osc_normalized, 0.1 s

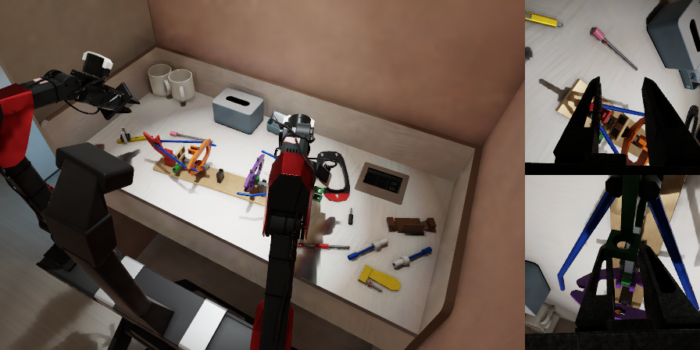R 405 -145 104, 25 21 -94, -94 -16 -29, 19. L 346 343 199, 70 4 -71, 62 -52 59, 30. Camera -192 -428 854, 57 35 -74, 52 -85 0

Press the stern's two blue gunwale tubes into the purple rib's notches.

[0.000, 0.000, 0.000, 0.000, 0.000, 0.000, 0.53, 0.000, 0.000, 0.000, 0.000, 0.000, 0.000, 0.41]
